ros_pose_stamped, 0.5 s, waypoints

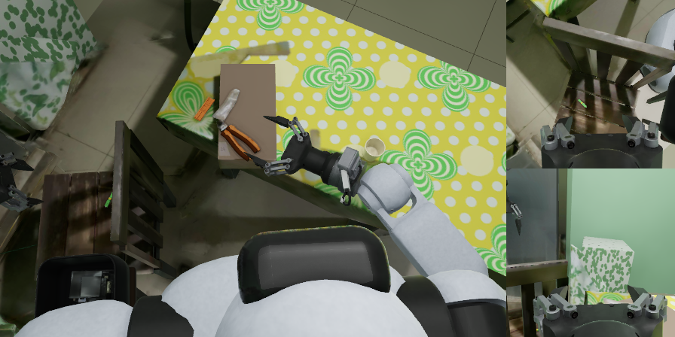R 406 0 859, 56 80 -21, 83 -55 12, 90. L 338 473 837, 14 -21 -97, -95 -31 -7, 75. Camera 33 36 1736, 32 -3 -95, -8 -100 0
right_pose: {position: {x: 0.4060, y: -0.0003, z: 0.8589}, orientation: {x: -0.664, y: -0.402, z: -0.576, w: 0.257}}
right_gripper: {position: 0.0898}
left_pose: {position: {x: 0.3380, y: 0.4733, z: 0.8374}, orientation: {x: 0.802, y: -0.584, z: 0.116, w: 0.043}}
left_gripper: {position: 0.0754}

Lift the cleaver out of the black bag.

right_pose: {position: {x: 0.3090, y: 0.1509, z: 0.8713}, orientation: {x: -0.501, y: -0.602, z: -0.493, w: 0.379}}
left_pose: {position: {x: 0.1807, y: 0.4290, z: 0.8445}, orientation: {x: 0.717, y: -0.690, z: 0.083, w: 0.063}}
left_gripper: {position: 0.0757}
